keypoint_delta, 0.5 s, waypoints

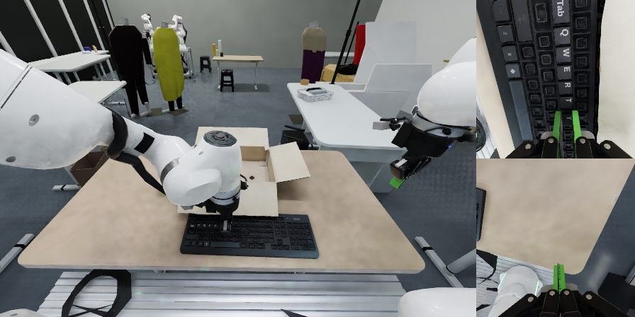R 452 361 366, 0 100 0, 94 0 34, 0. L -27 538 343, 0 100 5, 3 -5 100, 14. Camera 574, 1 61 79, 100 -2 0

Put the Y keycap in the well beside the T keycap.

R500500500495500498504500501 L501508501498500487499499516
